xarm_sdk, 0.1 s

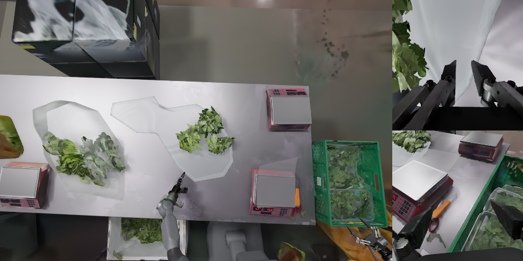R 300 -575 306, 73 39 -56, 48 -88 3, 88. L 646 425 45, 65 -40 -64, -55 34 -77, 23. Camera 780 316 1458, 13 -1 -99, -9 -100 0
right.set_servo_cartesian([299.6, -574.8, 305.8, 177.2, -55.8, 31.2])
right.set_gripper_position(850)
left.set_servo_cartesian([646.5, 425.0, 44.6, -130.0, 0.1, -121.8])
left.set_gripper_position(223)

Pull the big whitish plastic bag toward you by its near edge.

left.set_servo_cartesian([649.0, 440.5, 38.4, -129.9, 0.3, -121.9])
left.set_gripper_position(229)
